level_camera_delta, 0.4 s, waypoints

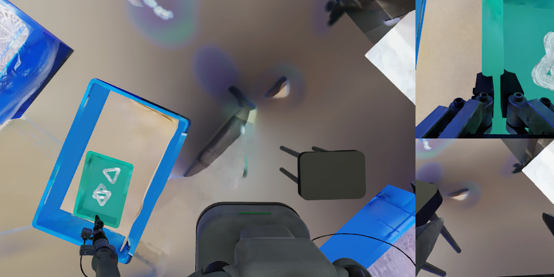R 858 1073 -255, -38 57 73, 89 0 45, 101. L -531 1463 -546, -38 85 36, 30 -25 92, 6. Camera 1615, 3 99 -10, 100 -3 0

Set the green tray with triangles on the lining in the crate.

L495560500500499500494
